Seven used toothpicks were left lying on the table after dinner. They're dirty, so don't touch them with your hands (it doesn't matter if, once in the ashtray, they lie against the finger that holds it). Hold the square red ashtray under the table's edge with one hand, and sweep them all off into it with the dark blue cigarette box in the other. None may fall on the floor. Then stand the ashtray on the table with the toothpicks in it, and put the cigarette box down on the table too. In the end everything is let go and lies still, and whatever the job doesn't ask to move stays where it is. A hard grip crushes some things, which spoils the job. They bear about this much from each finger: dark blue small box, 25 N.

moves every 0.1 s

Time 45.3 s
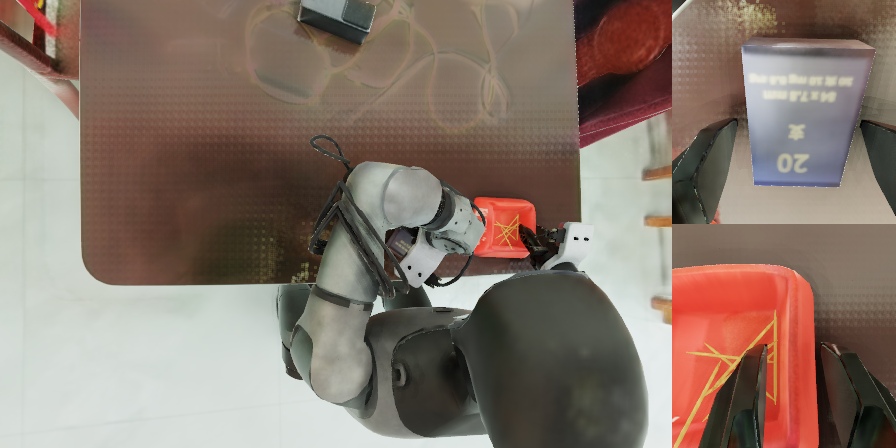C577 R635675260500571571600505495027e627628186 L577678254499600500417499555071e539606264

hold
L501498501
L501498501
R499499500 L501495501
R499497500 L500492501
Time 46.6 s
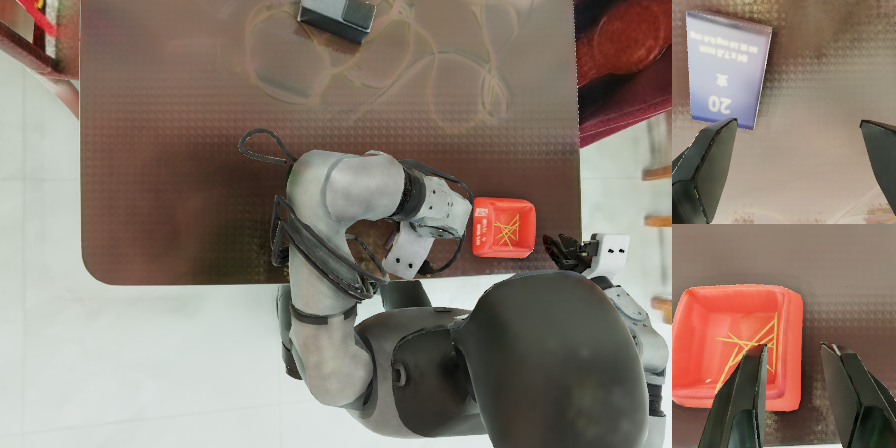C577 R636659255496571570600505500028e627617181 L563663261499600502407498536071e522594264

R502488498 L491495496497496501500
R502494499 L496498496498498501500
R501498500 L499500496
L500500496
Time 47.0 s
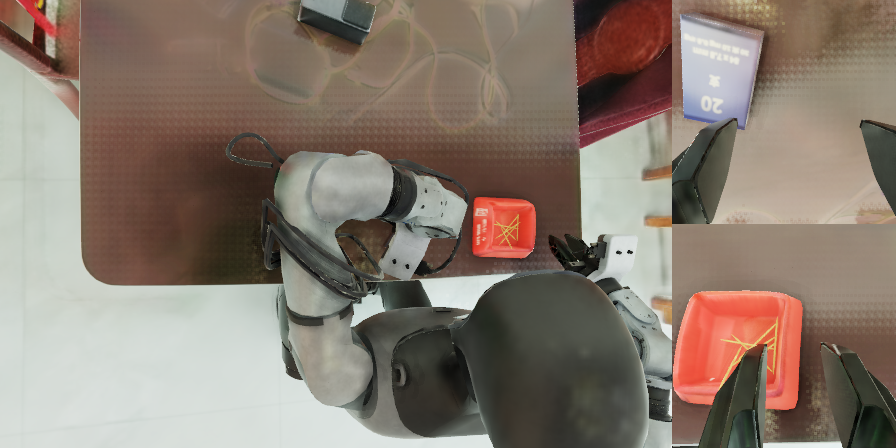C577 R636657255495571571600505502028e627616181 L562663260499600502406498535071e520594263

L500500496
R502500499 L500500496
L500500497
L500500498
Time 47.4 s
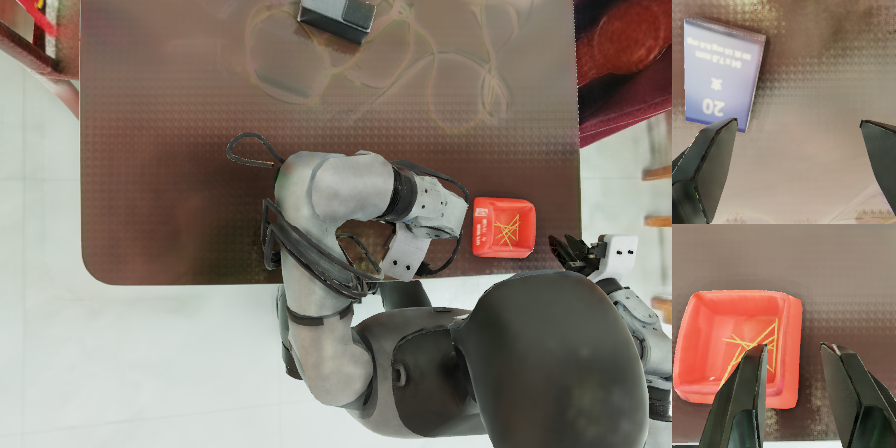C577 R637657255495571570600505502028e628615181 L562663260499600501406498534071e520594263

hold
hold
hold
hold
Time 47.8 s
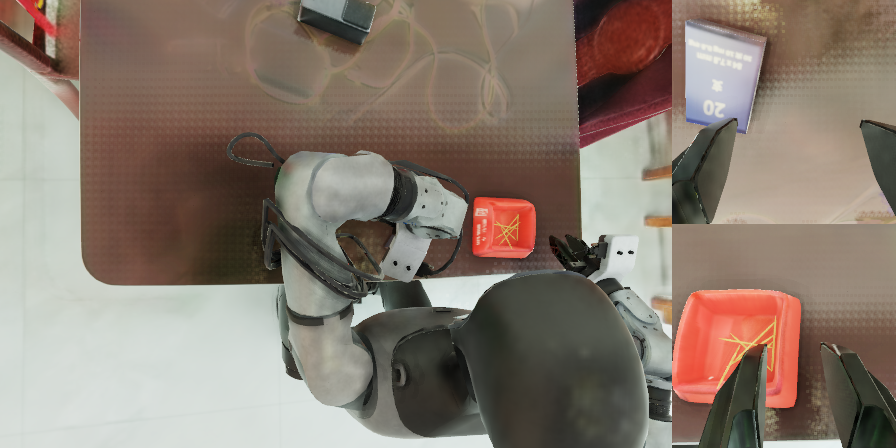C577 R637657255495571570600505502028e628615181 L562663259498600500406498534071e520594263

hold
hold
hold
hold
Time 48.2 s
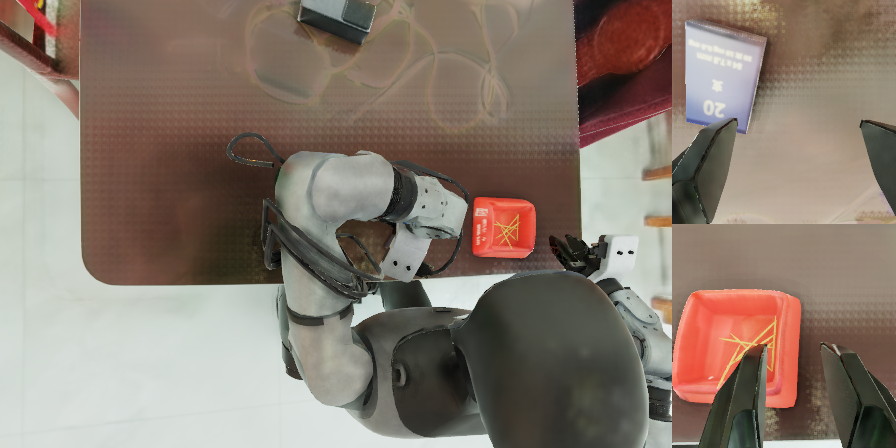C577 R637657255495571570600505502028e628615181 L562663259498600500406498534071e520594263

hold
hold
hold
hold
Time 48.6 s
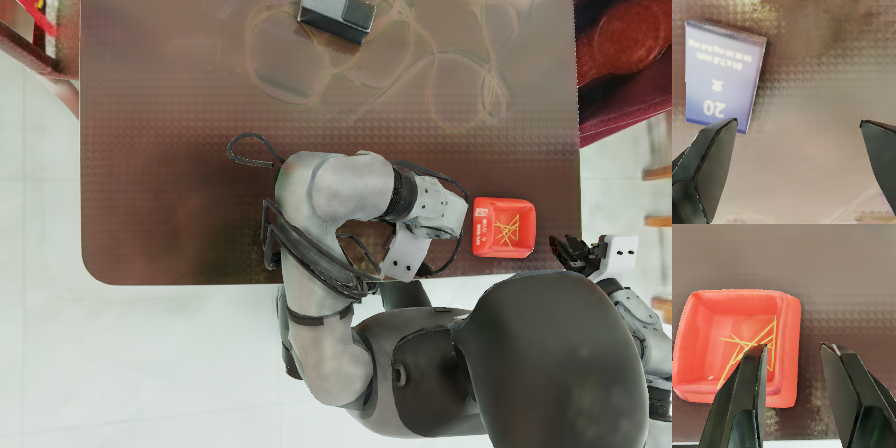C577 R637657255495571570600505502028e628615181 L562663259498600500406498534071e520594263

done
